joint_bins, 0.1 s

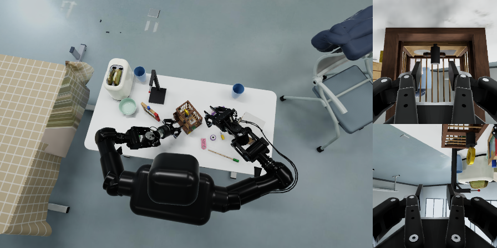R joints 58 -54 29 109 -98 28 -3, 434 -121 290, 61 59 -53, -72 70 -4, 38. L joints -56 24 13 -88 -79 -8 -22, 398 40 65, 59 -57 -58, 70 72 0, 41. Camera 10 -71 1444, 28 5 -96, 14 -99 -1

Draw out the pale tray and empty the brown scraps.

128 128 128 128 128 128 128 111 129 119 127 142 126 128 133 124
